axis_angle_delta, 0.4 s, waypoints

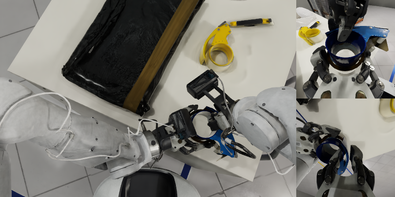R 361 -156 111, 19 17 -97, 66 -75 0, 25. L 336 -132 77, 41 -89 -18, -91 -42 0, 100. Camera 231 15 760, 24 2 -97, 8 -100 0

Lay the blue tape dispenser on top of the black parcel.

right position: 0.0 0.0 0.0; rotation: 0.82 0.03 -0.56 0.1; gripper: 0.0
left position: -0.1 0.0 -4.1; rotation: -0.49 0.39 -0.78 0.3; gripper: 8.2
